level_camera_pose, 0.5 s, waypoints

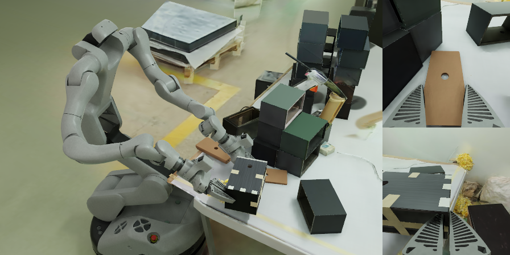R 158 1128 1154, 82 53 -20, -22 -2 -98, 11. L 313 1247 1448, 68 73 -10, -16 0 -99, 95. Camera 1264, 0 56 83, 100 0 0
R539782539582553480478498402011 L578812612568573490484500401095

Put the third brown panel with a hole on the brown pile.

R539782539582553480478497403000 L576804612568573490484500401053
